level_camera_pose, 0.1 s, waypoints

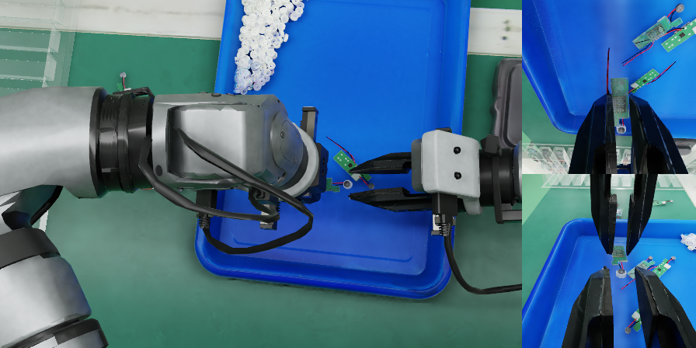R 42 631 100, -94 34 2, 2 1 100, 17. L -4 641 102, 25 97 -3, 9 1 100, 12. Camera 711, -8 98 17, 100 8 0
R510658275406534502502501600017 L499660275525597497509501600012

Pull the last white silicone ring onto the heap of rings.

R510658275406533503504502600012 L499660275525597497508501600000
